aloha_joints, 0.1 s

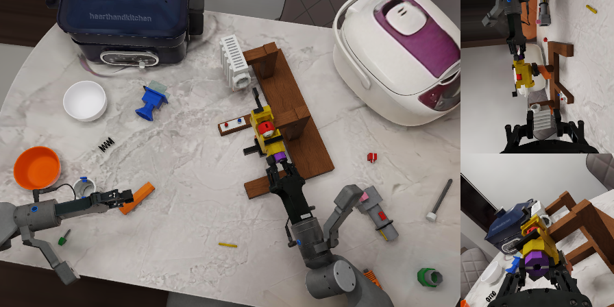R joints -1 44 -45 -124 65 -17 -21, 420 -36 181, 87 49 -1, 39 -70 -60, 30. L joints -44 99 86 -103 55 -41 53, 293 273 171, 42 -89 -17, -7 16 -99, 28. Camera 178 29 949, 30 5 -95, 16 -99 0
[-0.765, 1.735, 1.495, -1.802, 0.965, -0.724, 0.932, 0.39, -0.013, 0.777, -0.787, -2.166, 1.127, -0.292, -0.359, 0.42]

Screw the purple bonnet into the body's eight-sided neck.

[-0.765, 1.735, 1.495, -1.802, 0.965, -0.724, 0.932, 0.40, -0.063, 0.738, -0.733, -2.173, 1.398, -0.340, -0.256, 0.00]
